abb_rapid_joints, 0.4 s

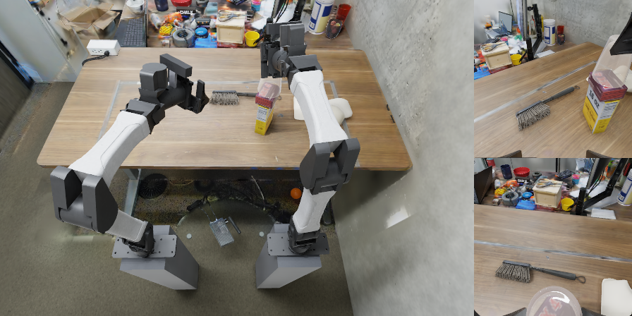R joints 9 102 109 -37 0 0, 492 -173 300, 85 13 -51, 15 -99 0, 59. L joints -16 83 72 -10 19 7, 414 75 264, 76 -56 -34, -60 -80 0, 74. Camera -185 -34 861, 52 -2 -85, -2 -100 1
T_ROB_R: MoveAbsJ [8.8,101.8,108.8,-37.3,-0.1,0.1], vmax, fine, tool0;
T_ROB_R: g_MoveTo 59.3;
T_ROB_L: MoveAbsJ [-16.2,83.4,72.5,-9.9,19.2,6.9], vmax, fine, tool0;
T_ROB_L: g_MoveTo 74.0;

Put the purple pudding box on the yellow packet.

T_ROB_R: MoveAbsJ [8.8,102.3,108.4,-37.9,0.1,-0.2], vmax, fine, tool0;
T_ROB_R: g_MoveTo 18.3;
T_ROB_L: MoveAbsJ [-16.2,83.4,72.5,-9.9,19.0,6.9], vmax, fine, tool0;
T_ROB_L: g_MoveTo 73.7;
